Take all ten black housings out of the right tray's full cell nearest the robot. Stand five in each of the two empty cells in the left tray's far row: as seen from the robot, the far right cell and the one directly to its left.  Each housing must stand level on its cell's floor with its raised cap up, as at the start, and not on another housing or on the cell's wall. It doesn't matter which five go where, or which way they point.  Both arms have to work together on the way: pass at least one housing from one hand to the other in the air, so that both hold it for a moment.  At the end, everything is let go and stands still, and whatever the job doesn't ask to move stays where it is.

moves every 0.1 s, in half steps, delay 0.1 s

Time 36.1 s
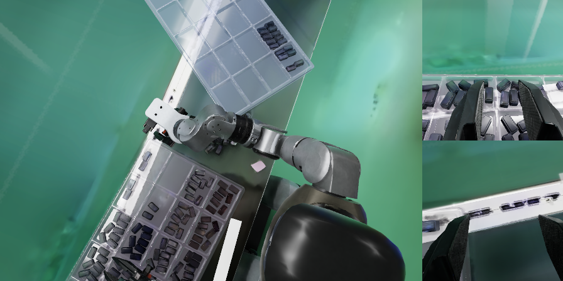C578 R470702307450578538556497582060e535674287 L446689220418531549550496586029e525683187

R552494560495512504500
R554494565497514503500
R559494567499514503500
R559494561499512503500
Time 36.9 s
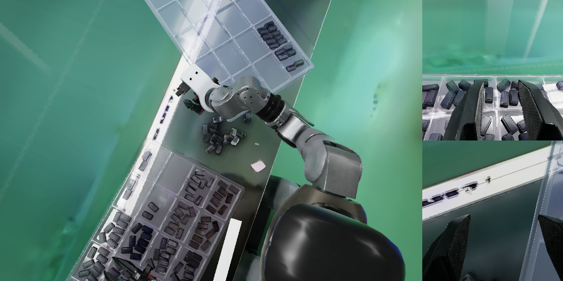C578 R490702327455578543567498574060e549673294 L446689220418531549550496586029e525683187

R565492556499514503500
R566492553499514503500
R570494552499514503500
R572492551497516503500e555478514
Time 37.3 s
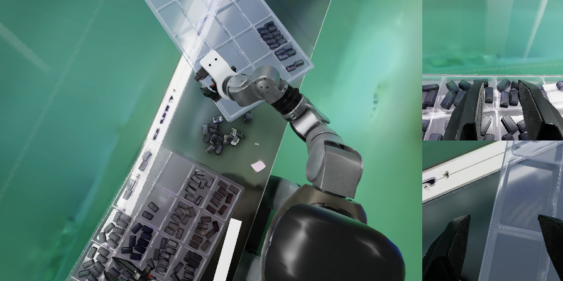C578 R501702335459579546572498569060e557671297 L446689220418531549550496586029e525683187

R573492550497516503500
R573492550497516503500
R575494545496516502500
R578494546498516501500
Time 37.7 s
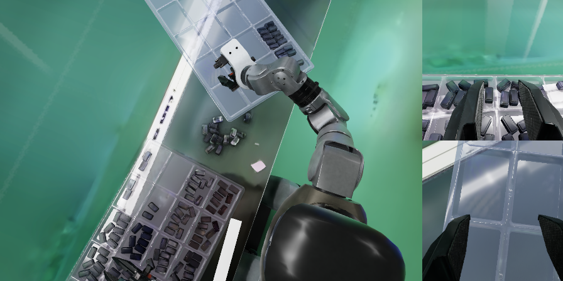C578 R515703343463580547578499563060e567668298 L446689220418531549550496586029e525683187

R581494547501516502500
R582494546501516502500
R585494547501518502500
R584496545500518500500
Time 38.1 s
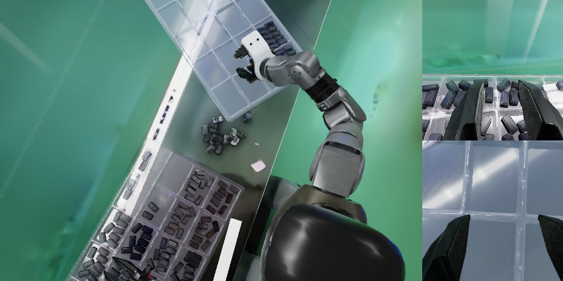C578 R526704347466581548582500558060e573665298 L446689220418531549550496586029e525683187

R587498542499518503500
R588500539499516503500
R583500537499516503500
R573496535499514503500
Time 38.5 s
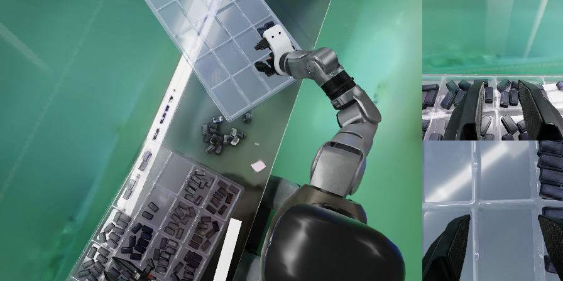C578 R539706352469583547586503551060e579661297 L446689220418531549550496586029e525683187

R562496529501512502500
R546492523503508501500
R540492521502508499500
R540490519502508499500
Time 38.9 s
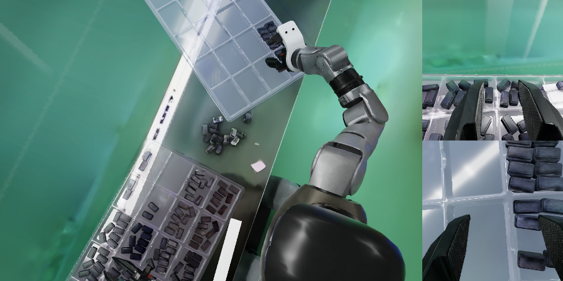C578 R546708354469583547588506547060e581659296 L446689220418531549550496586029e525683187

R542492520502508499500
R539492517502508499500
R535490519504506498500
R534490517504506498500
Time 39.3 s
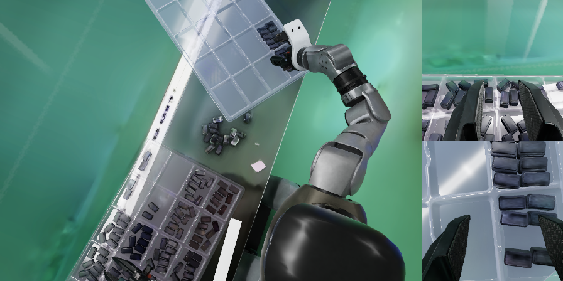C578 R550709356470583546589508545060e582658296 L446689220418531549550496586029e525683187

R534488517504506498500
R533490516504506498500
R529488515504506498500
R522486514504506498500
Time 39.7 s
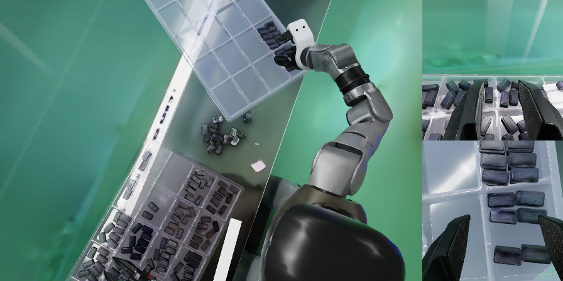C578 R552709356470583546590508544060e582658296 L446689220418531549550496586029e525683187

R519486513504504498500
R518486511504504498500
R518486511
R518486511505504498500
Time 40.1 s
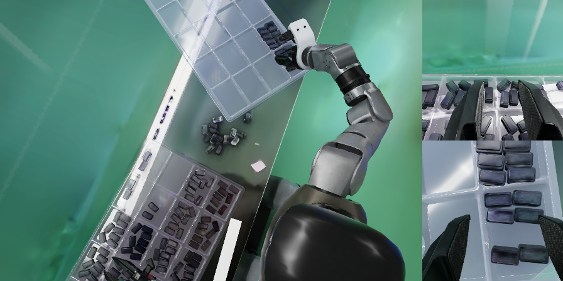C578 R553709357470583547590508543060e583658296 L446689220418531549550496586029e525683187

R513490509
R507492506
R503496503
hold
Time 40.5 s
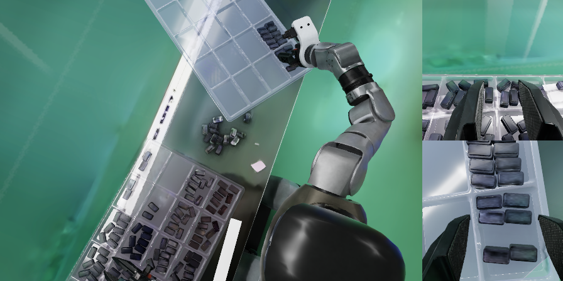C578 R555708358471583548590507542060e583657296 L446689220418531549550496586029e525683187

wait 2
R500506500
R500514500500502500500
R502520499
R503522497
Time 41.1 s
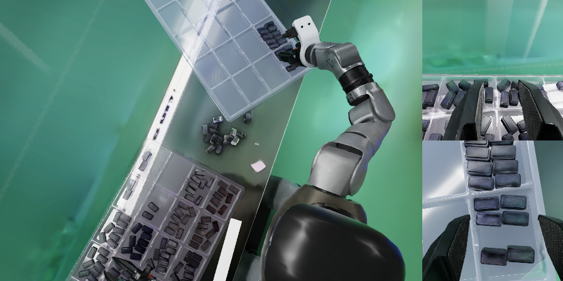C578 R555708358472582549591506542060e583657296 L446689220418531549550496586029e525683187

R503520497
R501522497
R500520496
R500514496
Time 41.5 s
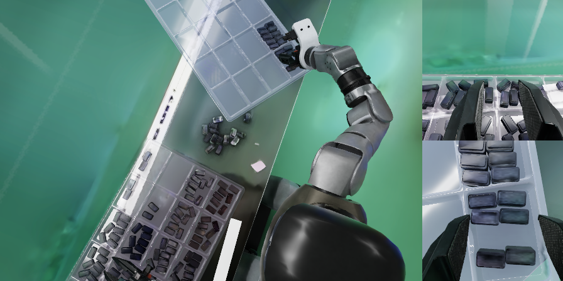C578 R556711358473582550591505541060e583658296 L446689220418531549550496586029e525683187

R500510496
R500508496
R500508496
R498506496
